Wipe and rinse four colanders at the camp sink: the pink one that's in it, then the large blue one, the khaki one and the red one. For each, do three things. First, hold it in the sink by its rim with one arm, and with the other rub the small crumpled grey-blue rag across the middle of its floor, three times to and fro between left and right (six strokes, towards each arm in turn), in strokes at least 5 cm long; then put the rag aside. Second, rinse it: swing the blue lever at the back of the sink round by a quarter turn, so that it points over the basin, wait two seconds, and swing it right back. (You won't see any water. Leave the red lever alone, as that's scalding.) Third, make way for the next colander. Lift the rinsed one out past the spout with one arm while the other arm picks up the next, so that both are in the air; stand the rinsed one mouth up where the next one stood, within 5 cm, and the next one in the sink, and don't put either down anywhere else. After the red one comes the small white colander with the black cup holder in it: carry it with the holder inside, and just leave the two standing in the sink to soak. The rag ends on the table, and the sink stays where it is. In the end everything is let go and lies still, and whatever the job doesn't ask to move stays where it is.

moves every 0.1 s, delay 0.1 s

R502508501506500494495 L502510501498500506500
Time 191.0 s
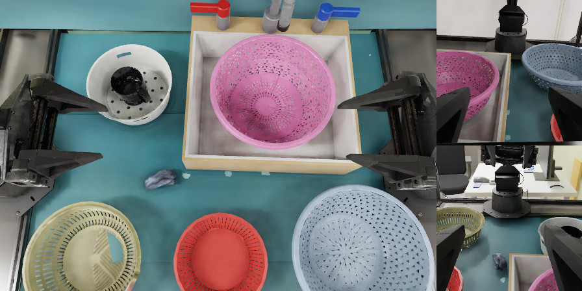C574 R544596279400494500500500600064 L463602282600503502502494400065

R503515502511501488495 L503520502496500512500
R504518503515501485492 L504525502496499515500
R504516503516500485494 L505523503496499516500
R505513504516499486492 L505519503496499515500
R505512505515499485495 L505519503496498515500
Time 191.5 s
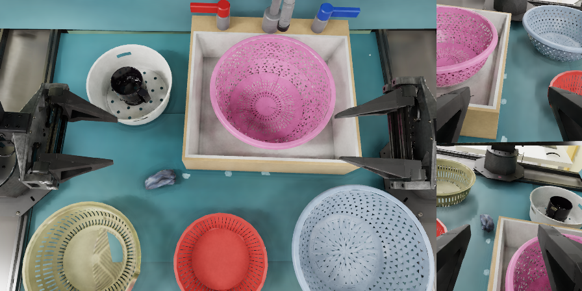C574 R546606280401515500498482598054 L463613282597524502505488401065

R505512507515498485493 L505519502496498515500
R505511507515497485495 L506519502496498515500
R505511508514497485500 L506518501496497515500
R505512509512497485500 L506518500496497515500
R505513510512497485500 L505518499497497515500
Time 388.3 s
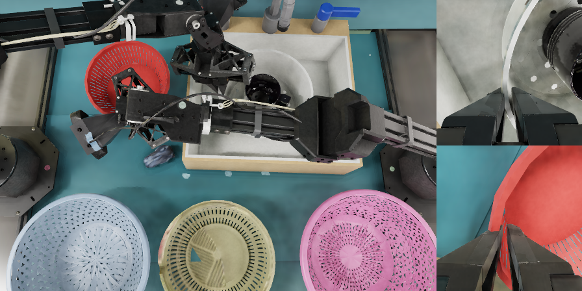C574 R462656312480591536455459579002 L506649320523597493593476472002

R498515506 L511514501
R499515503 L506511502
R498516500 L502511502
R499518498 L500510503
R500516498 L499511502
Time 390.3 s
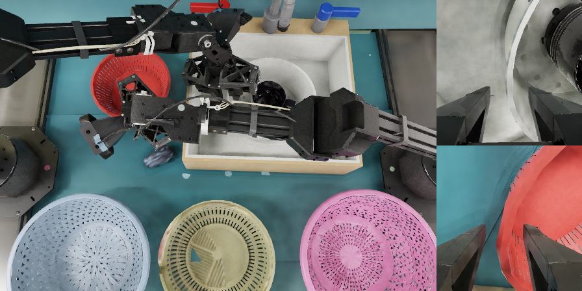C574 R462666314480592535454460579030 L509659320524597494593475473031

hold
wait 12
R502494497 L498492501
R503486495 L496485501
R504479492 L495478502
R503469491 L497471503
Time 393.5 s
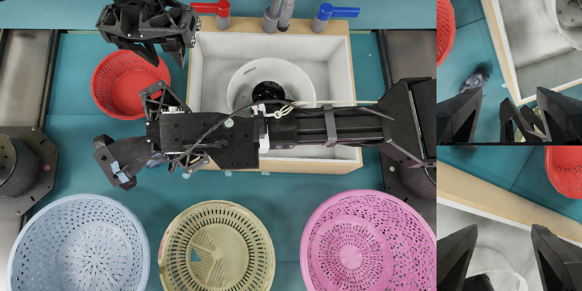C574 R484637296486592537452461579044 L481620319524597493594475477044

R536480506500499503500 L475490484501501499500
R531482510500500503500 L480493484501502500500
R526485510499501503500 L484497486
R518492509 L491498490
R515492510 L493499491501501500500
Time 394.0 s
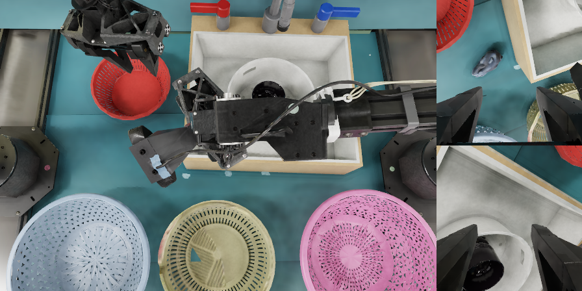C574 R497630297481591536452459578044 L471616314525597493593474475044

R513494509 L494501491
R513493509499500500500 L495500491
R512493510 L495500492
R511495509 L496500493501500500500
R510495508500501501500 L496500494
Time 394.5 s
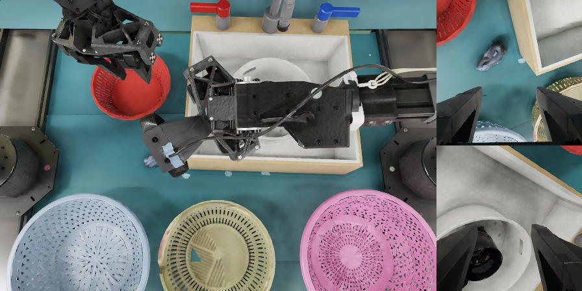C574 R500626299480591535453460578044 L469616311524597493593475474044

R511497508 L497500494
R511496508 L497500494
R509498507 L498500496
R506501505 L499500498
R505502505 L499500498
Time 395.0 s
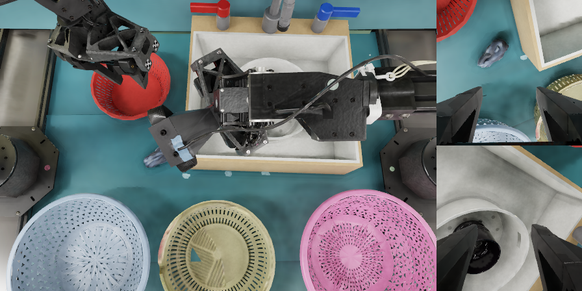C574 R503624300479591535454459579044 L468616309524597494593475473044

R504502504
R504502504
R505502504
R504501504
R502500502
hold
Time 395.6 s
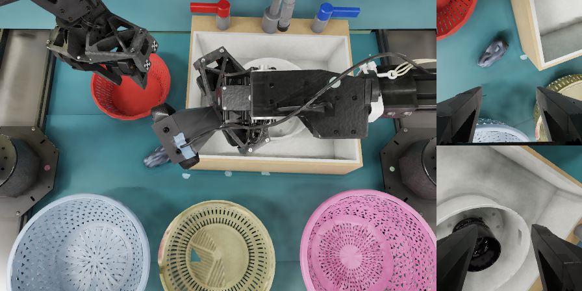C574 R504624301480591535454459579044 L468616308524597494593475474044

hold
hold
hold
hold
hold
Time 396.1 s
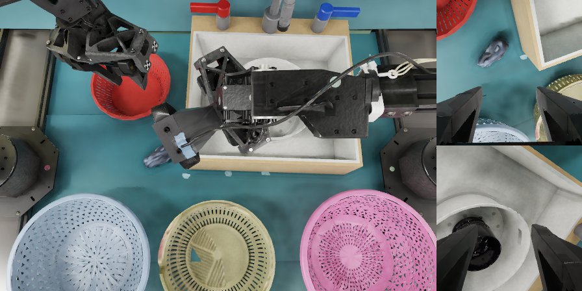C574 R504625301480591535454459579044 L468616308524597494593475474044

hold
hold
hold
hold
hold
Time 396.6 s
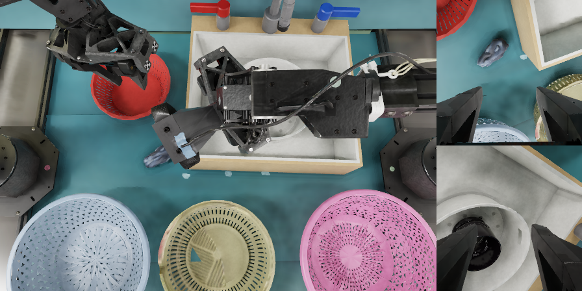C574 R504625301480591535454459579044 L468616308524597494593475474044

hold
hold
hold
hold
hold
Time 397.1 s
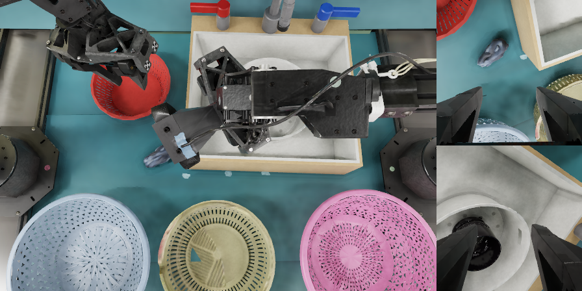C574 R504625301480591535454459579044 L468616308524597494593475474044

done
